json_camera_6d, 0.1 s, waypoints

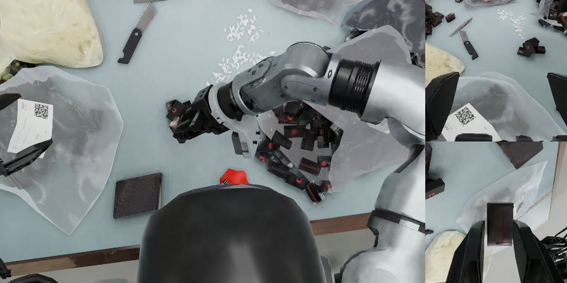R -50 -22 587, -69 30 66, -32 69 -65, 22. L -270 -29 550, 74 -48 48, 60 79 -15, 82. Camera 698, 0 -16 -99
{"right": {"position": [-0.050, -0.022, 0.587], "rotation": [0.647, 0.663, 0.377, -0.323, 0.685, -0.652], "gripper": 0.022}, "left": {"position": [-0.270, -0.029, 0.550], "rotation": [0.302, -0.396, -0.867, 0.601, 0.785, -0.149], "gripper": 0.082}}

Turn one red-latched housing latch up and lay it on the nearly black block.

{"right": {"position": [-0.050, -0.022, 0.585], "rotation": [0.646, 0.662, 0.381, -0.327, 0.690, -0.645], "gripper": 0.009}, "left": {"position": [-0.269, -0.029, 0.550], "rotation": [0.298, -0.398, -0.868, 0.613, 0.776, -0.145], "gripper": 0.082}}
